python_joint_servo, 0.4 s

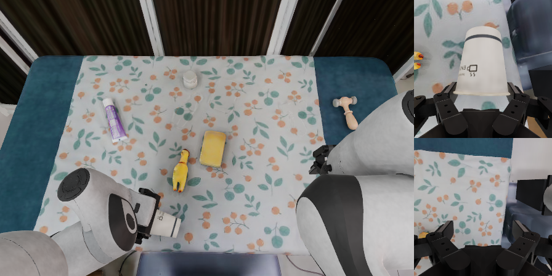R joints 1 -40 0 -154 1 113 45, 330 -242 305, -2 0 -100, -100 -2 2, 85. L joints -9 -1 -6 -164 -41 156 83, 317 151 59, -9 -25 -96, -97 25 2, 70. Camera 211 -16 867, 41 0 -91, -3 -100 -1
right.servo_j([0.015, -0.701, 0.005, -2.680, 0.009, 1.967, 0.784])
right.gripper.move(0.085)
left.servo_j([-0.153, -0.023, -0.107, -2.862, -0.724, 2.724, 1.453])
left.gripper.move(0.070)

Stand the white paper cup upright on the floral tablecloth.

left.servo_j([-0.051, -0.242, -0.331, -2.945, -0.071, 2.716, 0.717])
